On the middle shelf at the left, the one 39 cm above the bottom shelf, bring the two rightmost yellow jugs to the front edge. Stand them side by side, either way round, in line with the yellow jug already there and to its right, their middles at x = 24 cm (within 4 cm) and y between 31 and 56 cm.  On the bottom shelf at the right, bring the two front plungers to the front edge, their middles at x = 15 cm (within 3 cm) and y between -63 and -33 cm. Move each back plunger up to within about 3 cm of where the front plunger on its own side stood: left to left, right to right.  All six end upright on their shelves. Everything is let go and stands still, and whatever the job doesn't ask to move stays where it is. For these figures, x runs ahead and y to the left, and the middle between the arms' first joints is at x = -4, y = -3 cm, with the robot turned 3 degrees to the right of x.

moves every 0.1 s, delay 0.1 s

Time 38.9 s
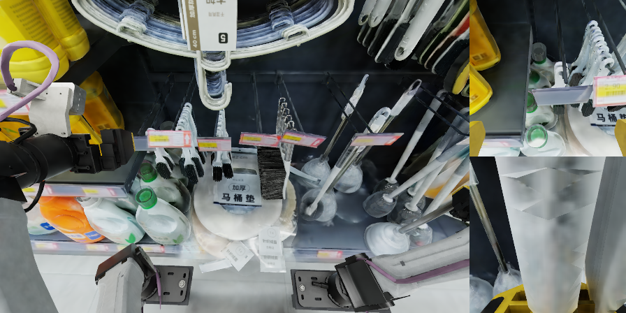C551 R653617316537516591592502462008 L436569317504555584600499496094

R494506501
R494506501
R496505501
R498504501
R499504500
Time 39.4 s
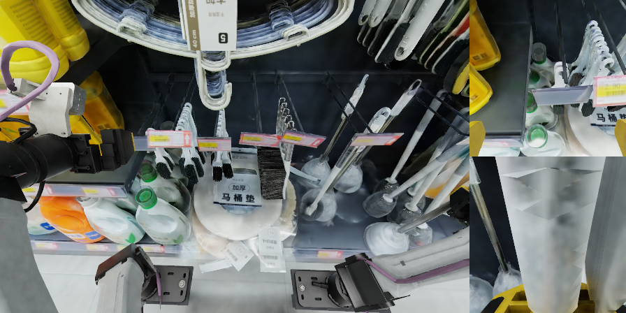C551 R652617316537515592593501462008 L436569317504555584600499496094

R498504500
R498504500
R499504500
R499504500
R499504500
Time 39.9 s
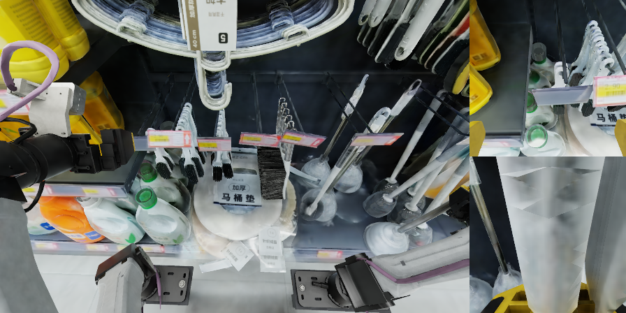C551 R652617316537515592592501462008 L436569317504555584600499496094

R499504500
R499504500
R499503499
R500503499
R500503499
R499503499
R500503499
R499503499
R499503499
R499503499
R500503499
R500503500500500501535
R500504499500500501535
R499504500500500501525
R500501500
R497500491
R494500482
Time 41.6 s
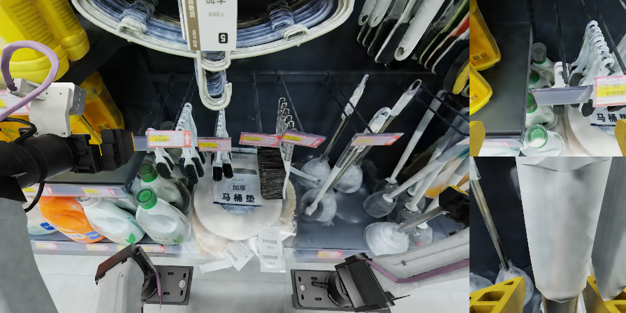C551 R651619316537516591593502462042 L436569317504555584600499496094

R486502471
R482500464501498498500
R484494474502496497500
R475491490502490495500
R465491502502485494500
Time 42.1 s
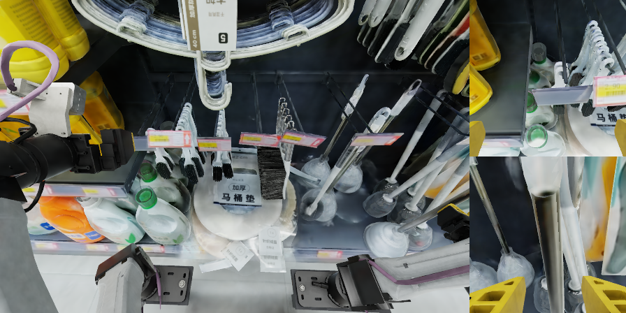C551 R647625304539518590591506460042 L436569317504555584600499496094

R458495506502484495500
R459494515502482496500
R462493523502481496500
R463492530502481496500
R471492523502485496500
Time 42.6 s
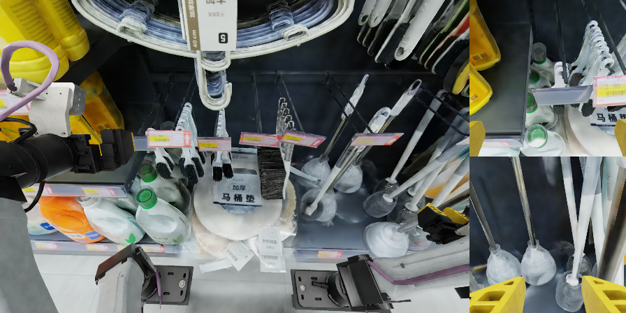C551 R632627310521518596598504478042 L436569317504555584600499496094

R473493524502486497500
R474492526502485497500
R468492533501483497500
R475492524501487498500
R477491523501487498500
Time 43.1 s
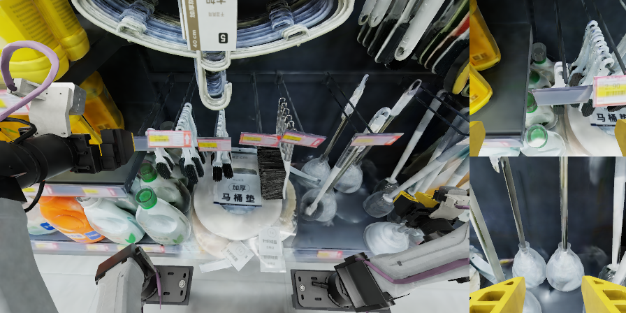C551 R621628321502519598600504497042 L436569317504555584600499496094

R477492525501487498500
R473492531501485498500
R482490524502488497500
R488490521502491497500
R491491519501492497500
